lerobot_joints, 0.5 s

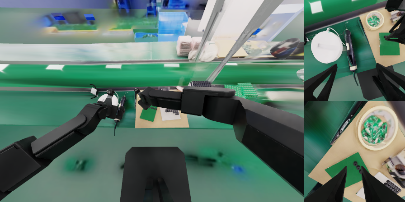R joints -47 3 91 -67 -57 -24 63, 520 64 45, 12 8 -99, 71 -70 3, 35. L joints 6 -46 -42 113 41 30 -53, 454 239 126, 47 -13 -87, -27 -96 0, 99. Torso joints 20. Base. Camera 216 27 632, 50 0 -87, 0 -100 0
{"right_j1.pos": -47.4, "right_j2.pos": 3.1, "right_j3.pos": 90.9, "right_j4.pos": -66.6, "right_j5.pos": -57.3, "right_j6.pos": -24.2, "right_j7.pos": 62.9, "right_grip.pos": 35, "left_j1.pos": 5.8, "left_j2.pos": -46.1, "left_j3.pos": -42.3, "left_j4.pos": 113.0, "left_j5.pos": 40.6, "left_j6.pos": 30.0, "left_j7.pos": -53.5, "left_grip.pos": 99, "t1.pos": 20.0, "forward.pos": 0.0, "left.pos": 0.0, "turn_left.pos": 0.0}

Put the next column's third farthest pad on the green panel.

{"right_j1.pos": -39.9, "right_j2.pos": 13.2, "right_j3.pos": 89.3, "right_j4.pos": -94.2, "right_j5.pos": -48.5, "right_j6.pos": -52.7, "right_j7.pos": 63.4, "right_grip.pos": 100, "left_j1.pos": 5.8, "left_j2.pos": -46.1, "left_j3.pos": -42.3, "left_j4.pos": 113.0, "left_j5.pos": 40.6, "left_j6.pos": 30.0, "left_j7.pos": -53.5, "left_grip.pos": 100, "t1.pos": 20.0, "forward.pos": 0.0, "left.pos": 0.0, "turn_left.pos": 0.0}
